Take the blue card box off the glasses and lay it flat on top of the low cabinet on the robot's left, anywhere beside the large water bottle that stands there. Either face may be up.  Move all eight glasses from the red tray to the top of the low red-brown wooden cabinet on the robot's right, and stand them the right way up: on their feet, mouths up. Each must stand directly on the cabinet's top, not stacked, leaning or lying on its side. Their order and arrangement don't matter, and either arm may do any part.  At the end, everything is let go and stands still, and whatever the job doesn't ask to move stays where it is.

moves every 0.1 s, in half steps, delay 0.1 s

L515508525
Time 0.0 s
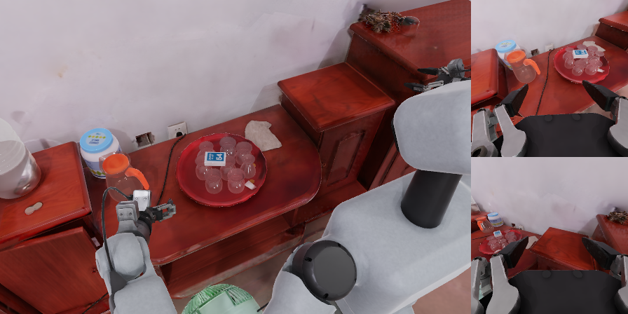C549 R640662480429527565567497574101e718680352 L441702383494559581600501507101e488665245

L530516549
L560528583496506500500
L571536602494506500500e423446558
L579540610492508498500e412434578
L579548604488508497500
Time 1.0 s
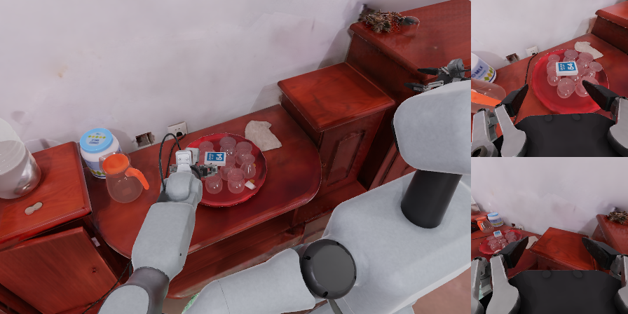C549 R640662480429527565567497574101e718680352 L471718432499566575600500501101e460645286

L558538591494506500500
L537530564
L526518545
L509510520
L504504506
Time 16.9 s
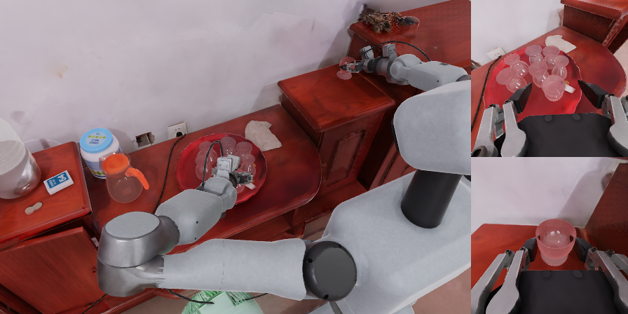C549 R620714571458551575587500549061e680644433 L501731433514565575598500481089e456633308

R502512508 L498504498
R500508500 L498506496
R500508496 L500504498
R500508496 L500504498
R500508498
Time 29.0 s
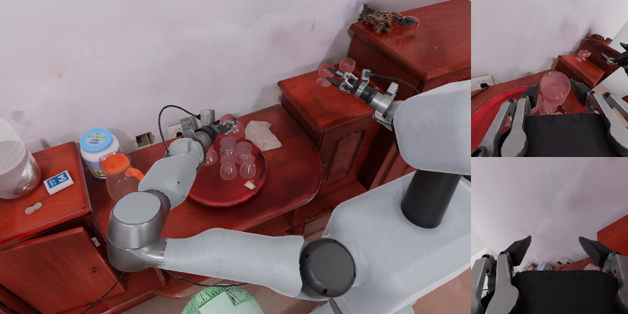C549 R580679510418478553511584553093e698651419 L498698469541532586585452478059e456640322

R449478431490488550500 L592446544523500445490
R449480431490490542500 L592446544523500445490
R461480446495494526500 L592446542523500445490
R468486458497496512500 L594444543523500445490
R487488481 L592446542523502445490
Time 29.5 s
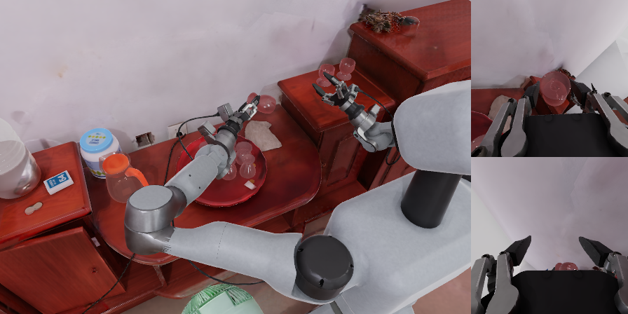C549 R570673496425456549481586547093e691657425 L523682482545486588547420463059e460655339

R492494492 L594446543523502445490
L584448542518500455490
L582450540514500463490e548550576
L559456531509500478490e535522556
L547470520504502494490
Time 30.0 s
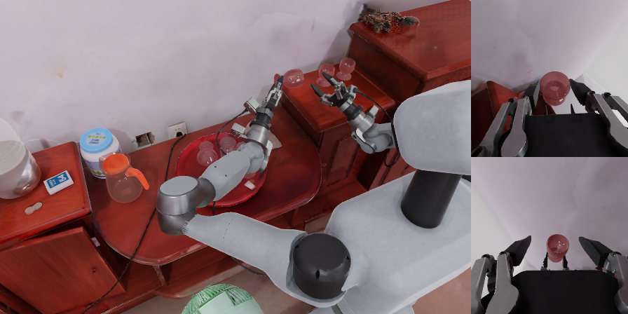C549 R569672495425456549480586547093e690657425 L542671490537462585521414453059e468668354

L514482511
L504488502
L500492500
L500492500
L500492500
L500494500
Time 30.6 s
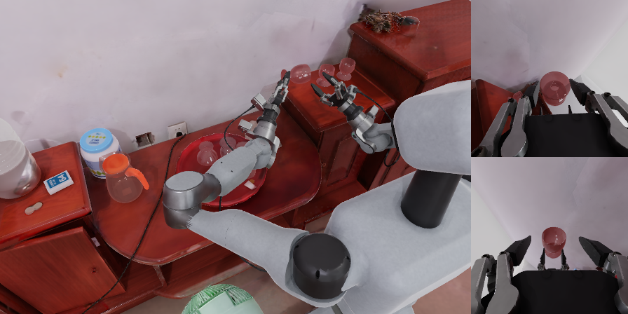C549 R569672495425456549480586547093e690658426 L543670492536462585521414453059e470668357

hold
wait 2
R480494503
R458486504
R438478507500502500500
R431476511
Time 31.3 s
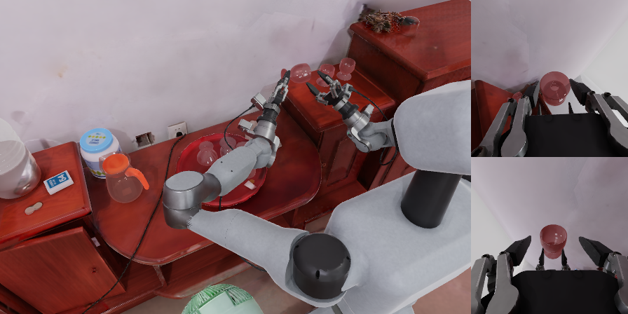C549 R561670496425456550481586547093e687659428 L543669492536462585521414452059e470668357

R448480505500502502482
R470488507500502502482
R486500507500502500460
R494500506500502498464
R500502504500500498475
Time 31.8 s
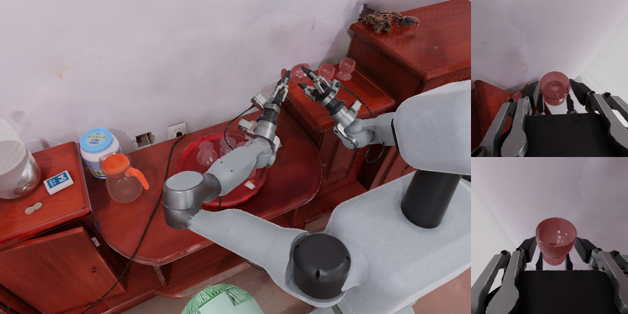C549 R553667497426455550480586547061e682661431 L543669492536462585520414453059e470668357

R500500504500500500482
R502500504500500500482 L502500500500500500524
R504502504500500500482 L504500502500500500524
R529504519500502494490 L477504485500500500519
R554508533503502488490 L449510470500500500505
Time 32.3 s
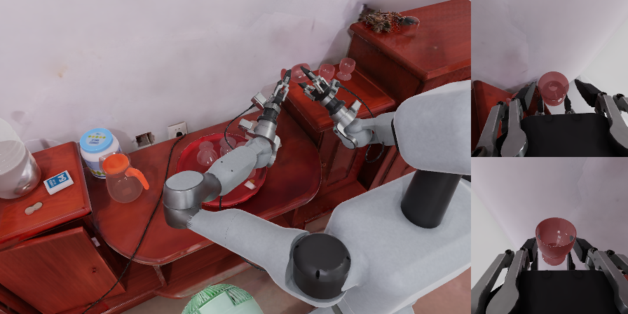C549 R556669499425458550483587547061e685659429 L541668490537460584520415451082e467665352

R553518555508508466490 L420542452493500520500
R537530566511512444490 L419570440486504539500
R527524567513514441490 L419580444483504553500
R519524565515514441490 L434580451481506559500
R513528561513512441490 L438580451481506561500
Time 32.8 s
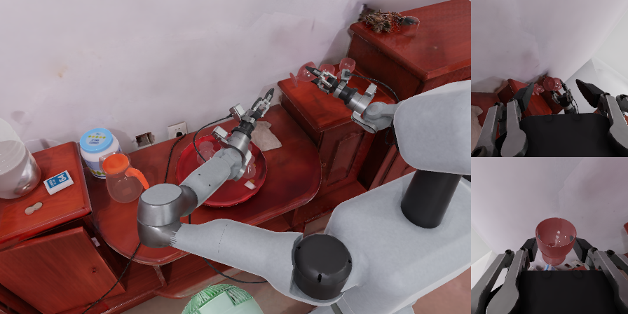C549 R562678512417491556527580553061e691650425 L525683477551485585548423458082e459655338

R517526565513512443490 L436578451483504561500e487426447
R515524567513512443490 L436580451481504561500e492432454
R513528565513512441490 L438578451481506561500
R511528563515512441490 L436576453483506559500
R513530563513512441490 L436576451483506559500
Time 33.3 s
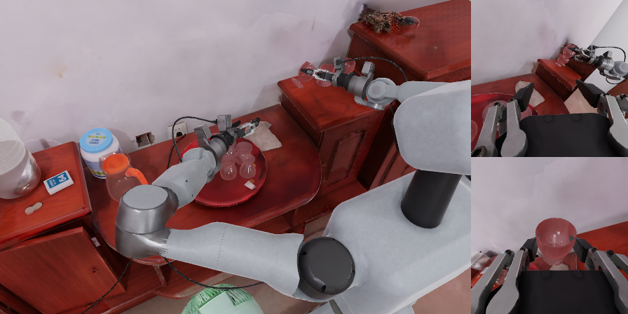C549 R566692530432532566573542554061e685639428 L509706463551533579584460463082e457638326

R513534561513512441490 L438578449481506561500
R513530561513512441490e438468531 L438576451481504561500
R513542559510510450490e436484531 L442572451485504553500
R511546561510508464490 L446572449486506545500
R518560547503504480490 L456562458489502525500
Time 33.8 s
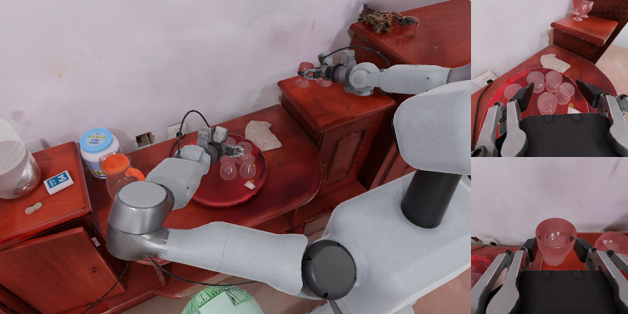C549 R568702543456550575587503550061e674634435 L495723452532563571592497462082e457630321

R518560535500502494490 L469544470496500510500e495512486
R517544527 L481526483e495514488
R507532514 L490512494
R502510508 L494502500
R504502504 L494504500
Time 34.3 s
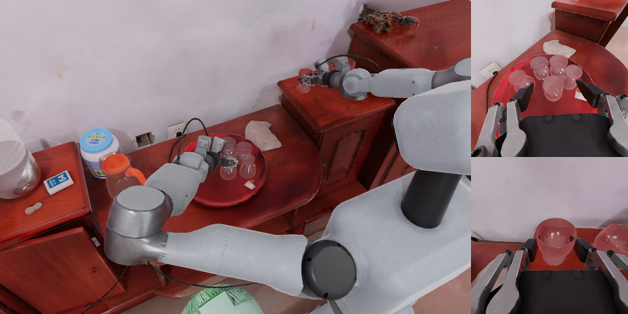C549 R570712548458551575587501549061e668636438 L492729449529566570592500461082e457631320

R502498504 L496504498
L496504498
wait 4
R500500500500500498528 L504518508
R500500500500500500528 L507534516
R502500500500500500523 L515548525
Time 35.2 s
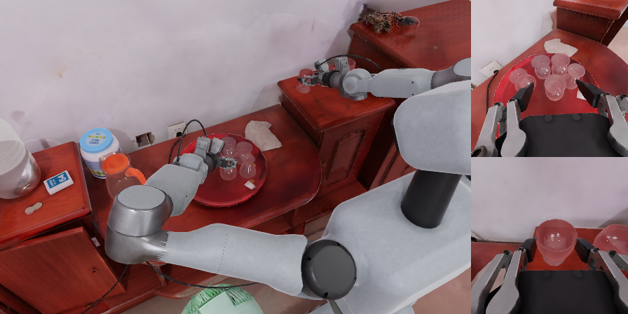C549 R570712548458551575587500549084e667637438 L492734451529566570592500462082e457633324

R502500500500500500507 L515554529
L511544521500500500491
L507530514500500500491
R511480481 L506512510500500500463
R524460461 L506504506500502500467
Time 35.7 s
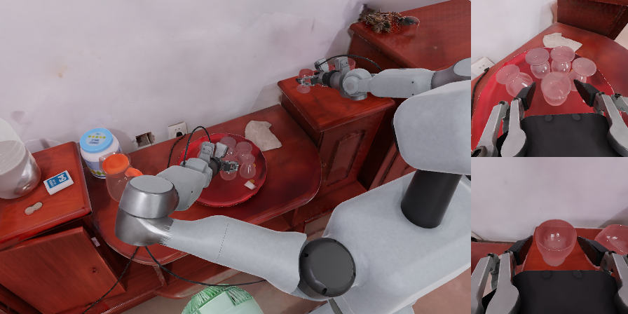C549 R572711547458551575587500549087e672637436 L494742454528566570593500462064e458636331

R527440439497496520500 L504500504500502500478
R524432425492490540500 L504500502500500500484
R517442429489488554500 L504478502500500500484
R499448436489486560500 L506456500500502500484
R493464438487486559500 L504412504
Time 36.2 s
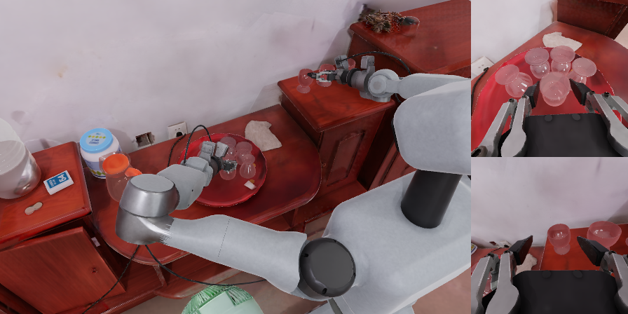C549 R577693530433533567574539555087e691640424 L494737454529567569592500462059e458633329

R495468440487488559500 L502384506
R489470437487488559506 L517366519506500492490
R487472437487488559506 L531366526509498484490e500482462
R483474437487486559506 L544388534514496467490e493512476
R483478437487486559500 L554404541518494449490
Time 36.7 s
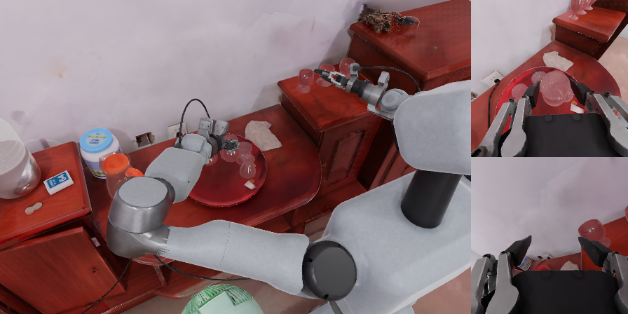C549 R574682514417495556532577555093e696649420 L501707459539556574592484464059e458630323

R483478439487486559500 L552432541517494445490
R479478437487486559500 L550440544517492445490
R479480439487488553500 L556446547517492445490
R479482439488488549500 L564448545517494443490
R483482447492492532500 L566450545517496443490
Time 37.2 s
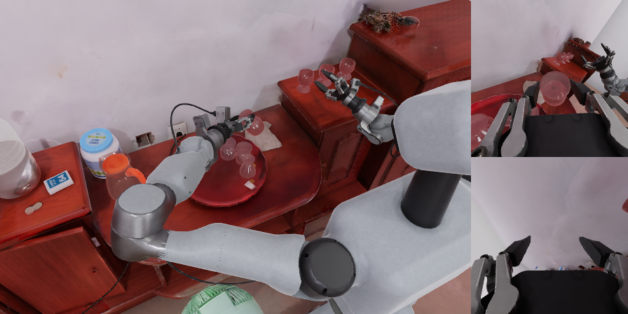C549 R571674499423459549485586548094e693656424 L515692471553518583575444464059e457641328

R482486455495496516500 L566452547517494445490
R493486476498498508500 L566452547515494445490
R494496490 L568452545517496443490
L566450547517494443490
L566454545515494443490
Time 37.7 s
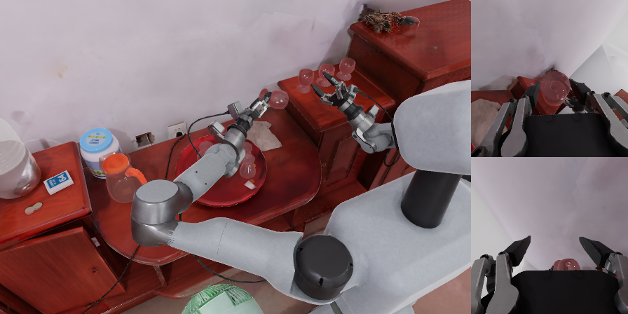C549 R569672495425456549480586547094e691658425 L529680482548482586545420459059e461655342

L566450543514496451490
L564452545514496457490e548560574
L548458536509496474490e537534556
L539470526504500490490
L511478515
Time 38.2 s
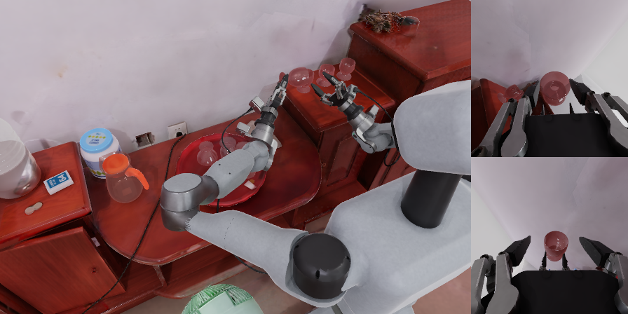C549 R569672495425456549480586547094e691658425 L542671491536462585520414453059e469668356

L506488504
L500496500
L502496500
L502494500
L502494500
L502494500
L500496500
hold
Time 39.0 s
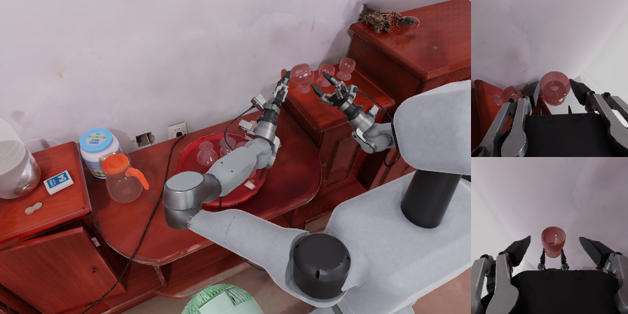C549 R569672495425456549480586547094e690659425 L543669492536461585520414452059e470668357

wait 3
R480494503
R458488504
R440476507502502500500
R433470511
R450474508502502500480
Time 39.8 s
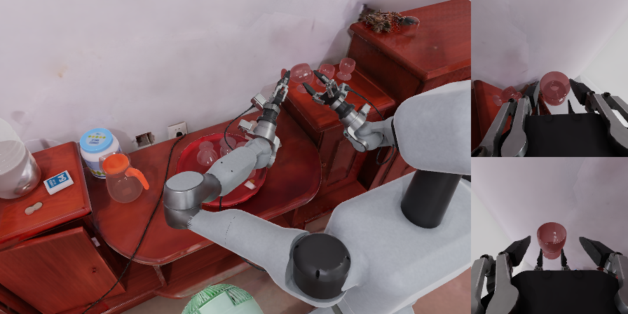C549 R557670496424457549481586546094e686659429 L543669492536461585520415452059e470668357

R472482507502504500480
R488494507502504500460
R494496504500500500464
R502500506500500500475
R504500504500502500483
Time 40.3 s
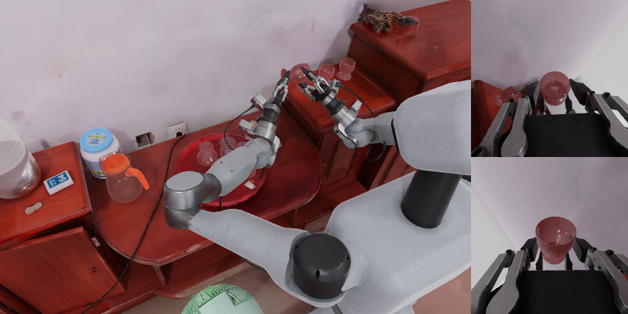C549 R553667496425456550481586547060e682660431 L543669492536461585520414452059e470668357

R506498504500502500483 L502498500500500500524
R506498506500502500483 L504498500500500500524
R531500518 L479504485500500502519
R553502525502500496490 L455510470498500502505
R578516546507508474490 L434542455489498521500
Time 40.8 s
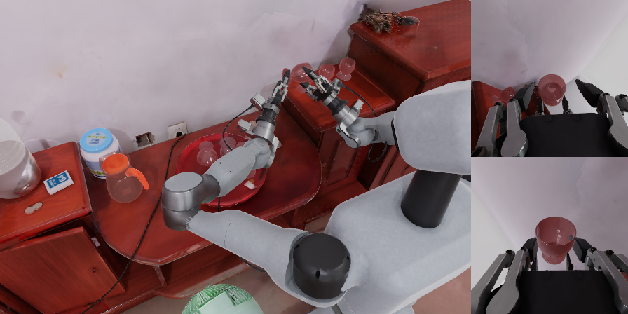C549 R558668499424457550482587547060e686658428 L538669489536461585520415452082e467665353

R585526558510512454490 L441568441482500541500
R585522562513514447490 L449578443478500551500
R575522560513512443490 L464580448475500555500
R569522557513512445490 L474578451475502557493
R573520560515514445490 L472578451475502557493
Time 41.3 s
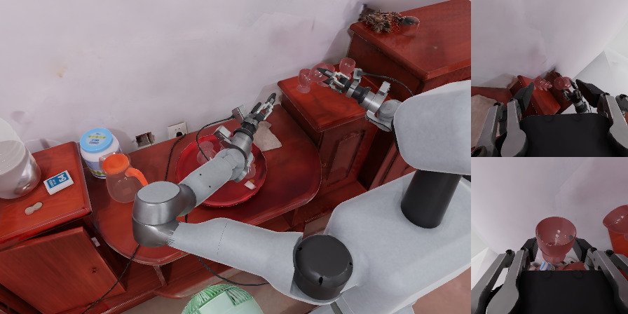C549 R577679513417494555530579554060e700650417 L527688476547497588558426467080e459650337

R571522558513514445490 L470578453477500559491
R573518560513514445490 L472576453477500557495
R571520560513512445490 L474576451475502557500
R571518560515512445490 L472576451475502557500
R571522560513514445490 L472576451477500557500
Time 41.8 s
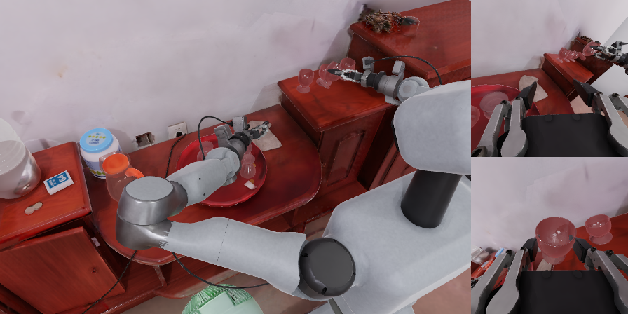C549 R596690528433533566574540555060e704645412 L518710463534544583592466480072e458633331

R569524559513514445490 L474578449475500557500
R565530559513510447490 L480578449478502551500
R563536559510510448490 L480574451482502545500
R559546557508508466490 L484566457487502527500
R548550550505504486490 L492550468491502512500
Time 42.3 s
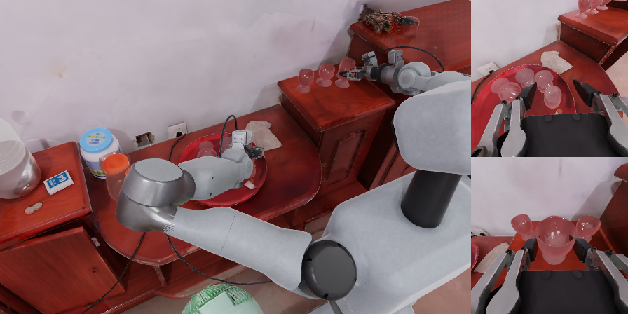C549 R611701542456550574587502550060e701643416 L512727453515565575598499481072e461626333

R542560540500504494490 L489530481496498504500
R527558529 L498514490
R511538519 L500506496
R507528512 L498506496
R504512508 L498506496
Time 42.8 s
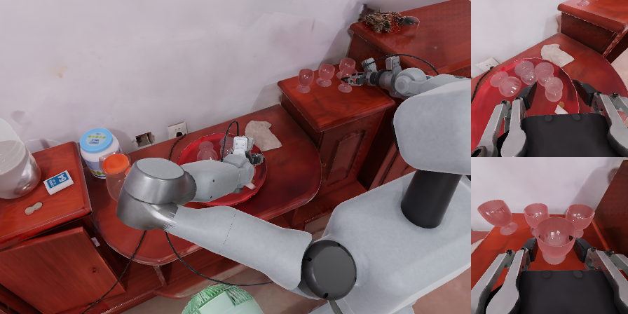C549 R616712548458551575587501549060e697643419 L512729452514566574598500482072e461626334

L498504496
L500502498
R500496502
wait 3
R500498500502500500529 L502518508
R500498500502500500529 L501534518
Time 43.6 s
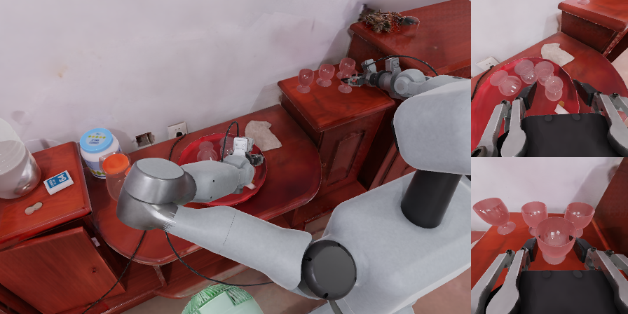C549 R616712548458550575587500549073e697643420 L512732452513566574598500482072e461628337

R500502498500500500523 L503550526
R502502498500500500508 L502556532
L503544524500502500494
L501528516500502500494
R509484480 L499512512500500502465
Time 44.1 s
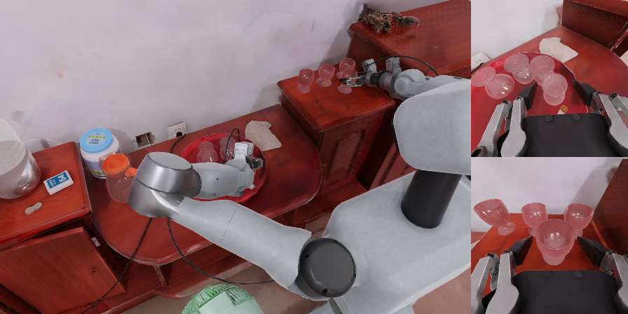C549 R616712548458550575587500549088e699644417 L512742457514566574598500482067e463632344

R520464463 L502506506500500502468
R525434439498498508500 L502500504500500500479
R520414421497496516500 L500500504500500500484
R488416423496492538500 L502476502500500500484
R449432427493486556500 L502452498500500500484
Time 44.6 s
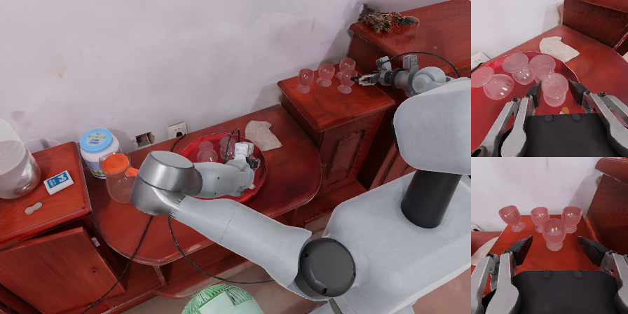C549 R621698533449547572585514551088e709647405 L512742457513567573598500482052e463631343

R437454437491486558500 L504404498
R437464445489488556500 L504374498
R428476446487488555500 L517360515513502483490e484478425
R428480450487488557500 L527368525520502465490e478510427
R426486448487486555505 L524396533520498451490
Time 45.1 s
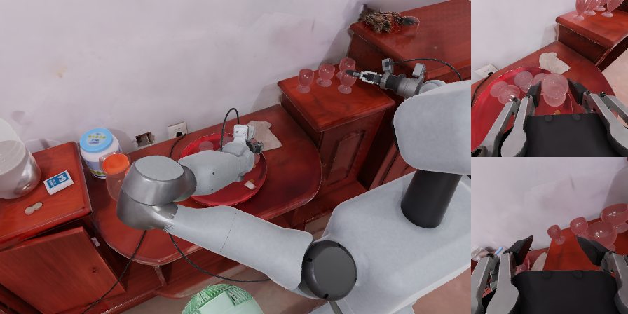C549 R603685518423516562557560556088e711649402 L516715457522560577597488481052e460627332

R426488448489486554505 L530410541525498445490
R426486448489486556505 L528428545525496443490
R424488448487486555500 L530436547523496441490
R424490448487486553500 L534438552523498441490
R425488446487486553500 L535440554525498443490
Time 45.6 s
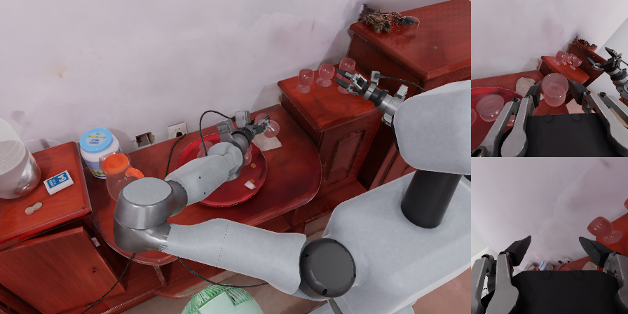C549 R583676505419473552506585552093e701650415 L526693470545519587576440474052e458640332

R424486448490488548500 L541444554525500443490
R424484450490490542500 L541446556523500443490
R440486461493492526500e465540528 L539446556523498443490
R457490470497496512500 L541444556525498441490
R483492487 L543446554523500445490
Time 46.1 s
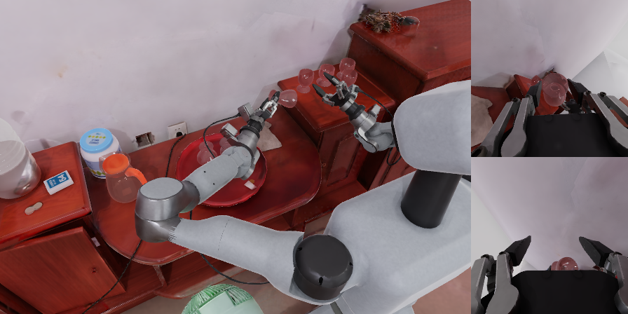C549 R569673495424456549481586547093e691656425 L537678483543475587536416459052e463658346

R492496494 L539446554518500451490
L530452545513498471490e537540554
L524462535507498488490
L509476518
L502482506
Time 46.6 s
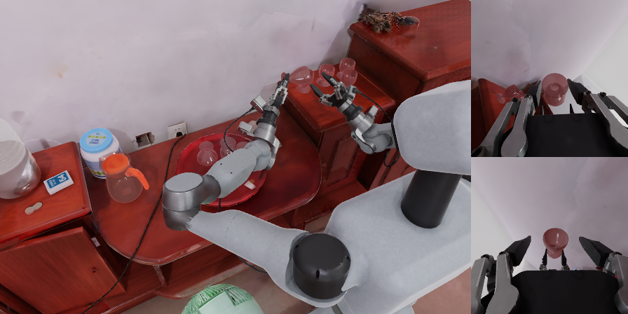C549 R569672495425456549480586547093e690657426 L543670491536462585521414453052e469668357

L498492502
L500492502
L500492502
L500492502
L500494502
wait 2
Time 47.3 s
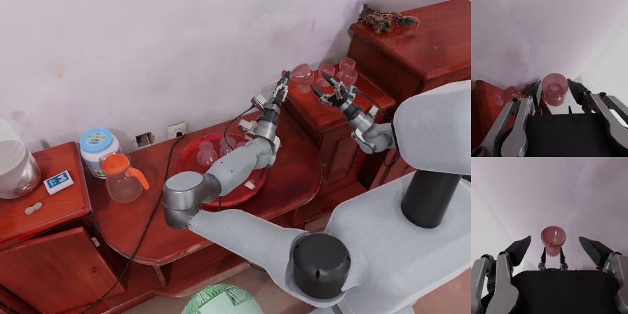C549 R569672495425456549480586547093e689658426 L543669492536461585521414452052e470668357

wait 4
R484494505
R468488508
R451480512
R445476515
R457480512500500500481
R474488509500500500480
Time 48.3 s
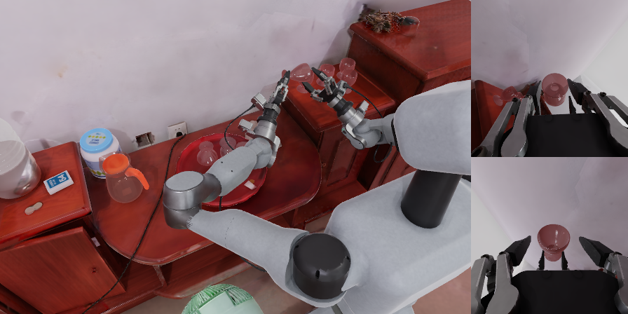C549 R558668497425456549480586547089e685659429 L543669492536461585521414452052e470668357

R488498507500500500460
R492498504500500500464
R498500502500500500475
R498500502500500500483
R500502502500500500483 L502500500500500500524
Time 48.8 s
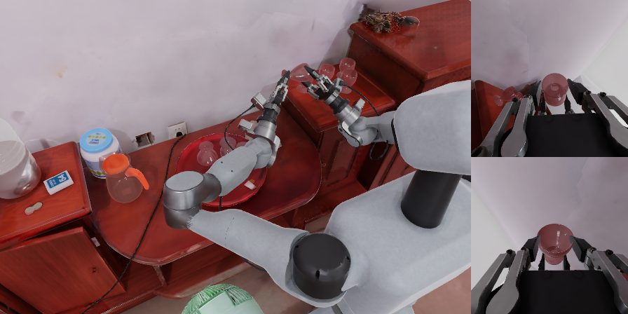C549 R556667498425456549480586547059e684659430 L543669492536462585521414453052e469668356

R502502502500500500483 L504500500500500500524
R527504515502502494490 L477504483500500500519
R553504527503502488490 L448510467500500500505
R564514543508508466490 L410544462491498518500
R556522545513512447490 L398572459484500533500
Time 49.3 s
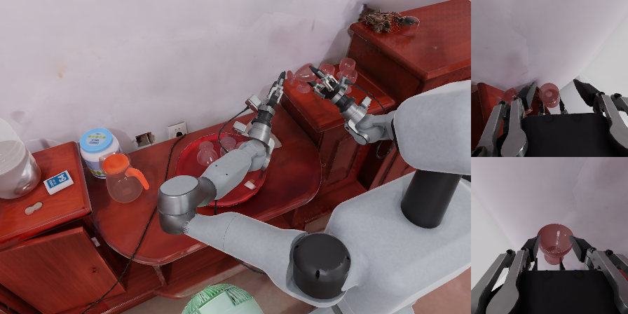C549 R564671503420466550493587549059e690656425 L535672487539464585524415453074e466664350

R550520544513514441490 L393580469480498547500
R540522542513512443490 L405586477475498559500
R536520542513512443490 L407582479475500561500
R538524544513512443490 L401580479477498561500
R538520542515512443490 L401584479477498561500e493432472
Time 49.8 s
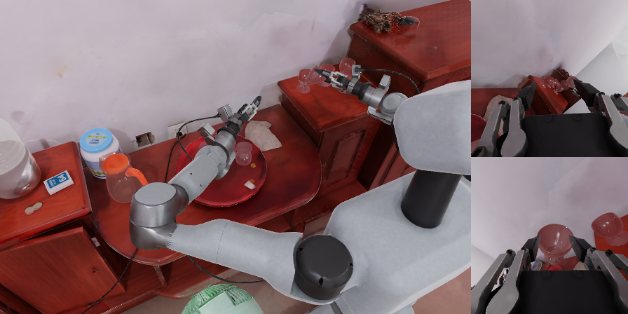C549 R575682515419507558546570555059e700647417 L511693480548505588565431469074e458649336

R538524544513512443490 L405582477475498561500e499436482
R536524542513512443490 L403582479475498561500
R534526544515512441490 L403580479477498561500
R528530539513510443490 L403584477475498561500
R526532539513510445490 L411580478475500559500
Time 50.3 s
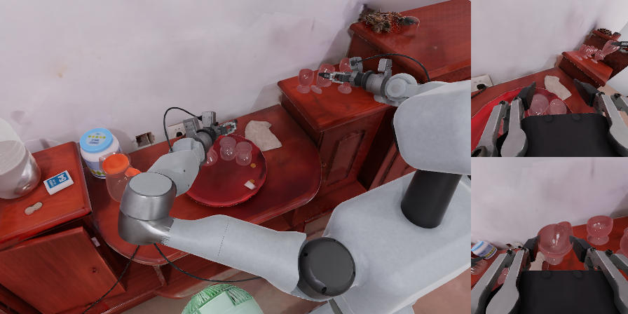C549 R585693525440541569580527553059e699642417 L488715474532548582594471480074e459636333

R530540541510510452490 L413578478479500553500
R528548541508508460490 L415576478482500545500
R524554537505506478490 L433564481487500525500
R517554529502502494490 L453544488496498510500
R515548519 L470526493e496518498
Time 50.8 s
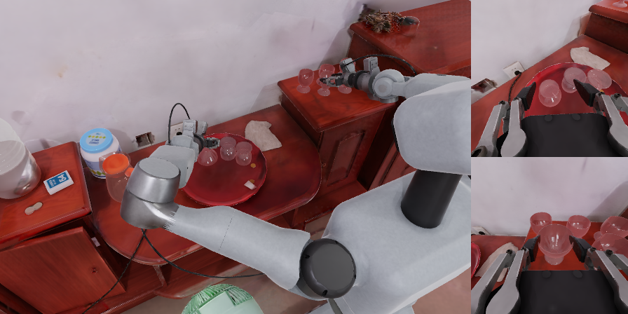C549 R590705535457550575587501549059e692638423 L471731470514565575598500481074e460631337

R509532514 L488514493
R502512508 L494502500
R502504504e502510500 L494502498
Re502510498 L494504496
L494504498
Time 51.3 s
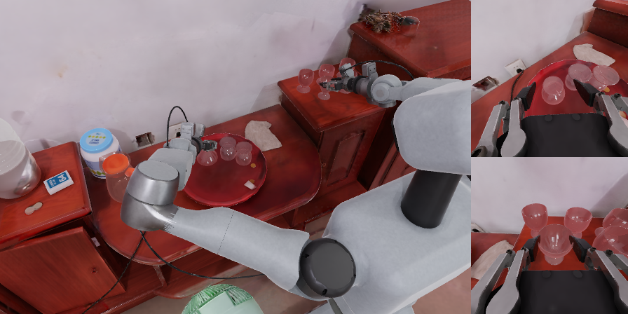C549 R591709536457550575587501549059e691640425 L470732469514565575598500481074e460633337

L496504498
L498504498
hold
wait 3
R500500500500500500529 L502518508
R500500500500500500529 L503534516
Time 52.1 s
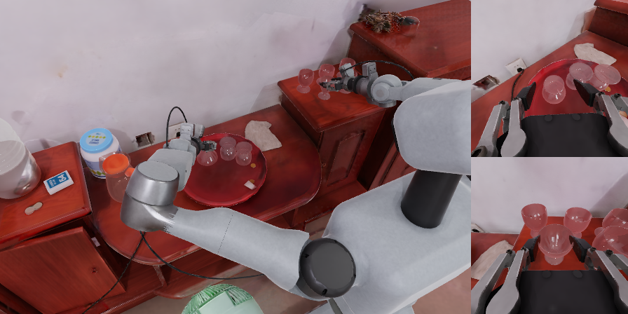C549 R592709536458550575587500549072e691641424 L469735470513565574598500482074e461635339

R500500498500500500524 L507550526
R498500498500500500508 L506554532
L507544524
L505528516
R509480478 L503510512500500500466
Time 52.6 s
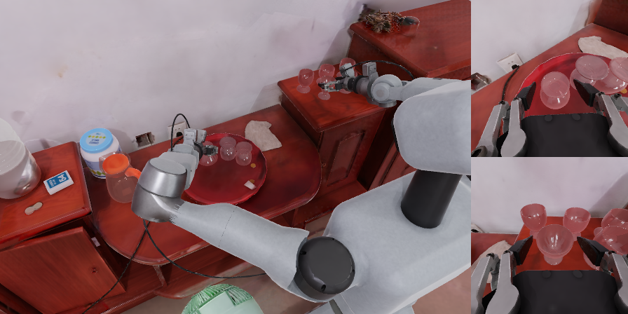C549 R592709536458550575587500549087e694641422 L470745475513566574598500482074e462640346

R520460459 L506502508500502500466
R525434441497496520500 L504498506500502500477
R519424429492490540500 L504498504500500500484
R507436436489490554500 L504474504500500500484
R483446445491488560500 L506448502500502500484
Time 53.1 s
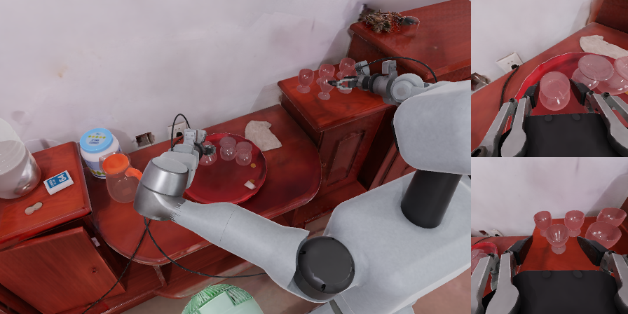C549 R596693521439539569579529554087e706645410 L471743475514567573598500482058e462637345

R466460448489486560507 L500400504
R464470452487488559507 L498372504
R458474456487488559508 L512356511
R456482456487488557505 L525356513e498452456
R452486460487488557506 L555368519511500483490e492480460
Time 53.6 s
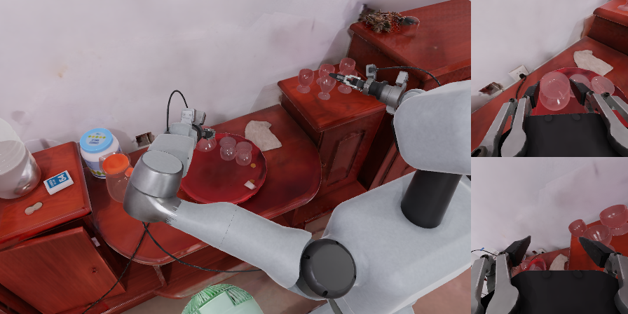C549 R584681508418502558542572556096e706649409 L474713476515566574598498482058e461630337

R450490460487486557505 L577378524520498463490
R450492460487486557500 L589412518522500451490
R452492462487488557500 L589428520525500443490
R450488462489488554500 L591448518523500439490
R448488461490488548500 L593454521523500441490
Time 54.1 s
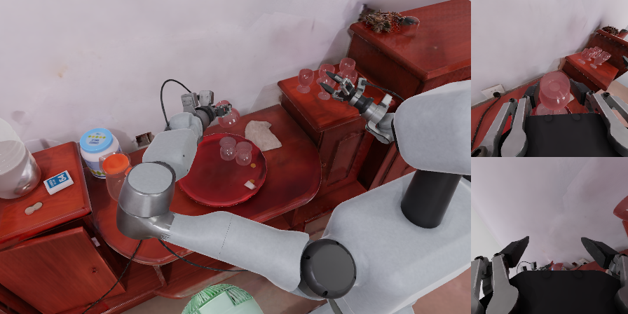C549 R573675499420466550495586550099e696652420 L493694481537539584589460480058e459634333

R455488470493494530500 L597456519525500441490
R461490474495498516500 L599456519525500441490
R481490485500498508500 L605458519523502441490
R494498492 L605456519523502441490
L603456517523502439490
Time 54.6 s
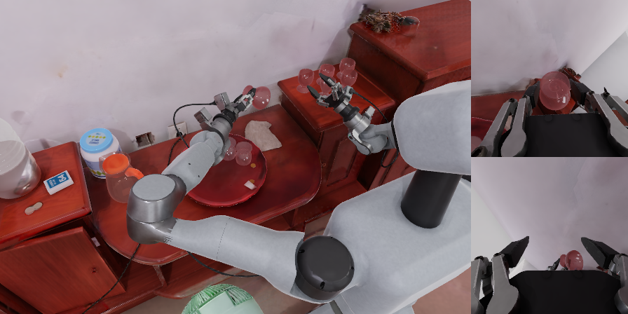C549 R566672493425456548480586547099e689658426 L519680487545491589553423465058e461652342

L603458517523502439490
L601458519521502447490
L597458519520500453490
L571462515513500471490
L556476511505502488490
